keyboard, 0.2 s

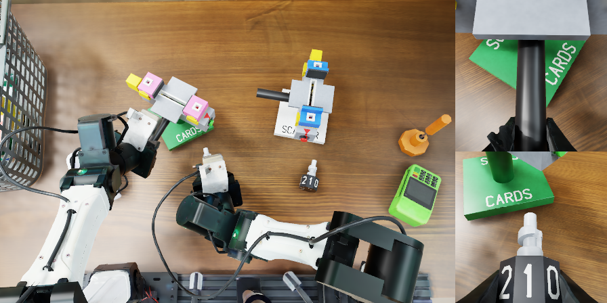R -47 845 218, -20 57 80, 97 0 24, 40. L -181 811 280, 32 76 57, 87 0 -49, 20. Camera 906, -1 95 30, 100 1 0

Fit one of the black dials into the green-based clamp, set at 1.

R> a1 x15 L> x6
